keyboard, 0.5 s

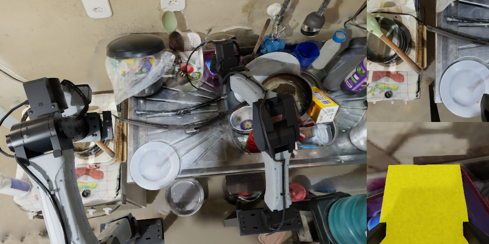R 151 806 625, 8 62 78, 100 -1 -9, 61. L -252 584 244, -4 89 45, 100 0 9, 98. Camera 884, -1 92 40, 100 1 0

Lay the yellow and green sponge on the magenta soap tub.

R> f7 w3 x4
